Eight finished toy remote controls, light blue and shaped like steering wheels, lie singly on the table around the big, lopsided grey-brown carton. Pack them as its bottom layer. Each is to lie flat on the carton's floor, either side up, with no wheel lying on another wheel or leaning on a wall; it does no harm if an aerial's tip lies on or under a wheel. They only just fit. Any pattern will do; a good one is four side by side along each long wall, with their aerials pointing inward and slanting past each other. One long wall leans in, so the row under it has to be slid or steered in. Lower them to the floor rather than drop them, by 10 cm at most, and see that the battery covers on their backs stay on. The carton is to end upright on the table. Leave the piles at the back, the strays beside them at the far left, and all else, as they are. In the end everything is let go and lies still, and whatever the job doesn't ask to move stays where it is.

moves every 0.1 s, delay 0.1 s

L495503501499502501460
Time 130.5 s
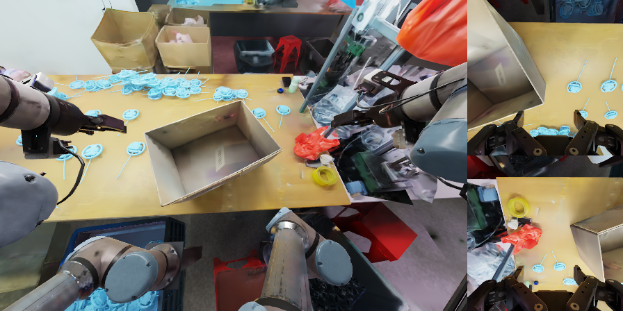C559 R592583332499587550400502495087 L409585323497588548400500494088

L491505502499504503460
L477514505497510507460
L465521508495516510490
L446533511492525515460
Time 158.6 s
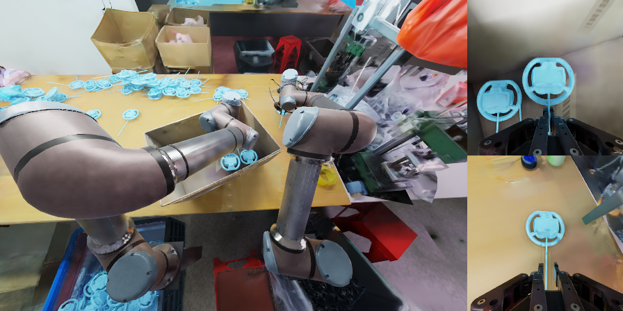C559 R593674445524595519594483469020 L498669361497599487401495485004

R504525510500501500510 L502523505500499496496
R506529510500501500505 L504528506500500497496
R507531509 L505531506
R507528507 L505528505
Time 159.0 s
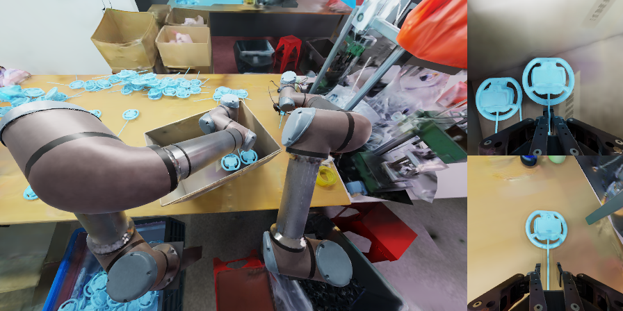C559 R594680447524595519593483469030 L499675363500599487401498484005

R507525506 L505525504
R505518504 L503518502
R504513503 L502513501
R503509502 L501508500
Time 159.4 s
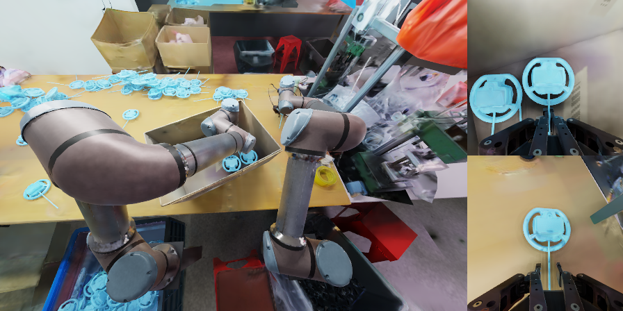C559 R595685448524595519593483468030 L500680364500599487401498485005

R502506501 L501505500
R502504501 L501503499
R501503500 L500502499
R501502500
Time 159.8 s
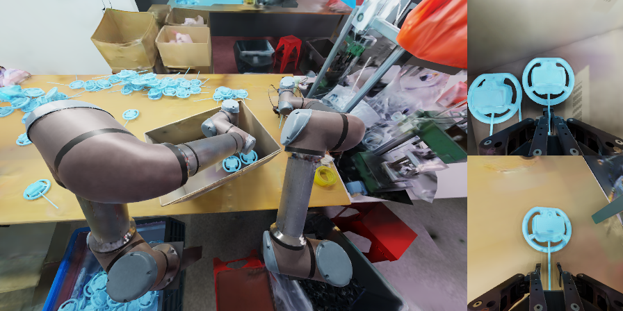C559 R596686448524595519593483468030 L500681364500599487401498485005

hold
hold
hold
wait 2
R500500500500500500471 L501499500500500500525
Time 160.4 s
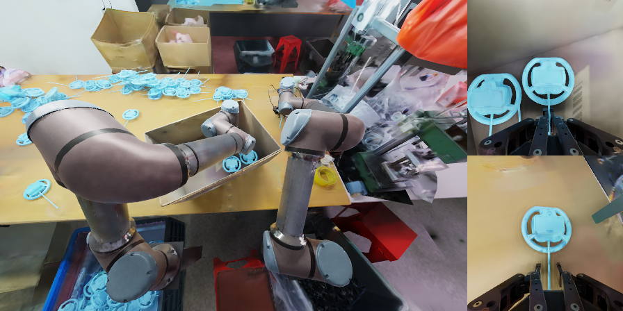C559 R596687448524595519593483468030 L500681364500599487401498485004

R500500500500500500471 L500499500500499500525
R500500500500500500471 L501493500500499500525
R500499500 L501487500500499500525
R500493500500500500478 L501471495500500500516
